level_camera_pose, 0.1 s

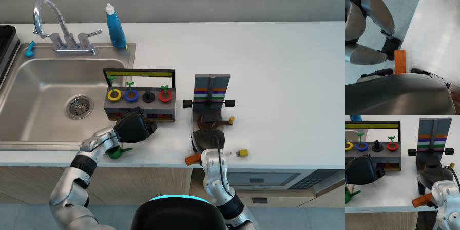R 64 709 279, -30 95 -13, -35 2 94, 34, tips -43 63 122, -40 104 116, -61 44 48. L -120 704 393, 2 82 58, 100 0 -4, 13, tips 37 80 119, 38 98 115, 60 45 47. Camera 722, -2 86 51, 100 2 0
R516677320470595487465502594034t500500500i500500500m500500500 L470676348502582558600500496013t500500500i500500500m500500500

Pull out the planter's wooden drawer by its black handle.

R516677320470595488465501594040 L470677348502582557600501496006
